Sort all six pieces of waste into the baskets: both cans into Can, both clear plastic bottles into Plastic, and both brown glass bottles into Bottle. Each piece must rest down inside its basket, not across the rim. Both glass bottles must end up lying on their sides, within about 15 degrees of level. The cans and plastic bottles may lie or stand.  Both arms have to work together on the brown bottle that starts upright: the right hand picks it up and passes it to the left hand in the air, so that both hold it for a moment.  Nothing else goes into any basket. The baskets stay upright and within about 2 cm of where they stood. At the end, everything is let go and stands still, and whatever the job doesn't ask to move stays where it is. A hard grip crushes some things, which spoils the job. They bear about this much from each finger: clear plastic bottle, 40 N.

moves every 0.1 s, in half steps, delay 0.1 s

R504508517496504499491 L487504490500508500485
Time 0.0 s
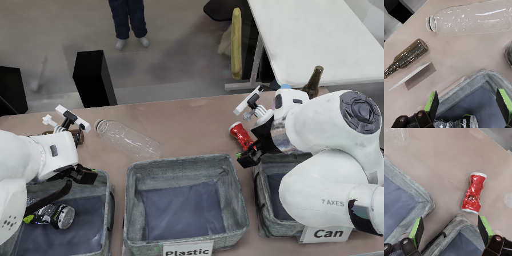C549 R535649367471583548567482572087e607550250 L430653354511585552590513459087e399549220

R507516535494506499491 L477508479502516502485
R510528556484516498494 L473510474502526500488
R510532562476522497500 L479508475504534501500
R510530560475524494500 L484508482502538500500
R508526556477524495500 L482506481502538502500
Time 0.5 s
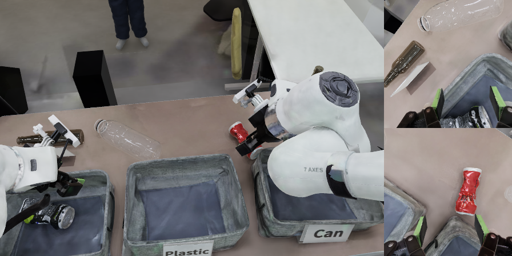C549 R538656379479590538577491563078e602550261 L424656349521584549577517439072e390550218

R508526544478520495500 L486506482502538502500
R505522539482518496500 L484506484504536501500
R504516531486514496500 L484510482504536501500
R507516525488512496500 L484508482502538502500
R505512521490510499500 L484506482502538502500
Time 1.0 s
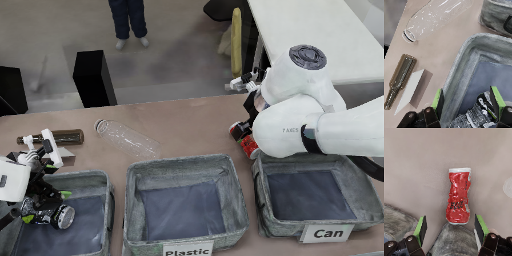C549 R540662387487595527586497552078e597552274 L420658344533584543554520419072e377553216

R503510521492508499500 L484506486502538502500
R502510514494504499500 L484508484502538502500
R500508512496504499500 L484508484502536502500
R502508512 L482506483502536502500
R502508512498502500500 L484510484502538502500
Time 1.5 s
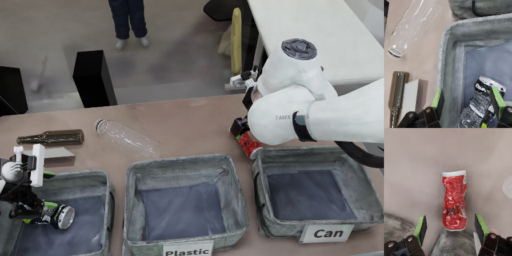C549 R541665391490597523588499547078e595554280 L415660339544585530520523405072e367558215

R502510512 L482510485502538502500
R502508512 L484508486504536501500
R501504506 L486508486502530500500
L488508486502524500500
L491506493502516502500
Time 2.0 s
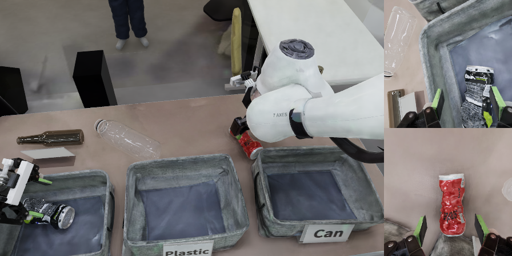C549 R541667393490597522589499546078e594555282 L411663335549585518490526404072e361561216

L493506493502512502500
L491506491500510500500
L491506493500508500500
L493506493
L495508493
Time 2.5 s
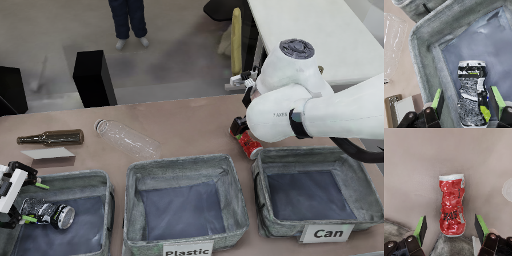C549 R541667393490597522589499546078e594555282 L409664334550586515483526405072e359561216

L497506495
hold
hold
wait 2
R503514505498502500500 L497512495
R505530507498504500500 L491528491
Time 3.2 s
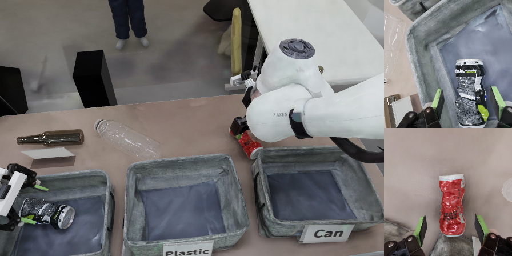C549 R541667393490597522589499546078e594555283 L408666333550586514483526405072e359562216

R503550508 L494546497
R499556508 L503552506
R499548504 L510546514
R499538504 L511538512
R500524502 L503528508
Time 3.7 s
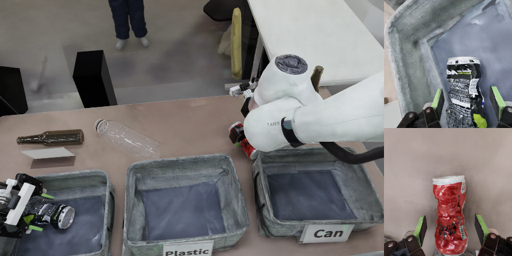C549 R542679395490597521589499545078e592558289 L409677333549586514483526405072e359561223

R500520502 L503522506
R500512500502502500460 L503512505500502500460
R500510500500502500460 L501508504500502500460
R498506498500500500460 L497504504500500500460
R498502500500500498460 L498502502500500500460
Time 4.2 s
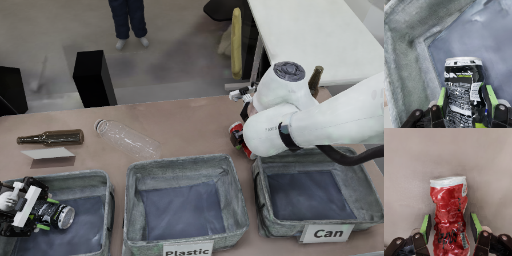C549 R542682395490597521590499544060e591559291 L410680334550586514482526405057e358561227

R498500500500500500460 L498502500500500500460
R500500500500500500460 L498502500500500500460
R502482500500500500460 L498482500500500500460
R500466500500500500460 L498462500
R500438498 L504434499
